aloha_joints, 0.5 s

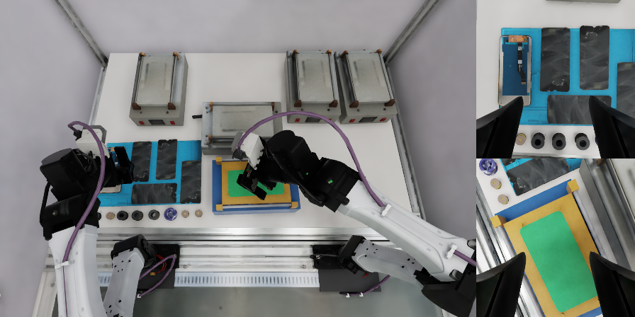R joints 49 76 65 -32 -14 -13, 212 -6 198, 28 70 -66, 93 -37 0, 73. L joints 20 47 44 -39 12 12, 240 364 172, 75 4 -66, 6 -100 0, 73. Camera 20 24 844, 34 0 -94, 0 -100 0
[0.354, 0.829, 0.770, -0.683, 0.216, 0.205, 0.87, 0.855, 1.334, 1.138, -0.551, -0.240, -0.224, 0.87]

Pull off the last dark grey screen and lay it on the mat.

done
